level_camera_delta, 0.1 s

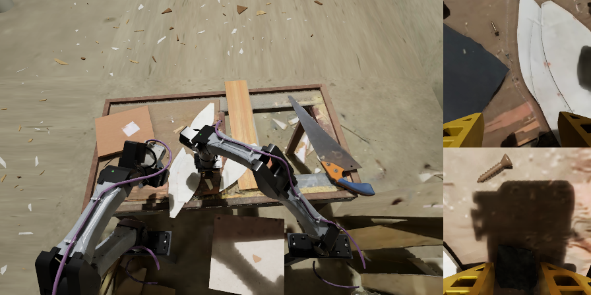R -62 909 410, 0 100 0, 100 0 5, 28. L -241 812 361, 17 87 46, 94 0 -35, 51. Camera 922, -1 87 49, 100 1 0

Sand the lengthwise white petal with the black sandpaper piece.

R503503501501500498497 L500500500500500500499
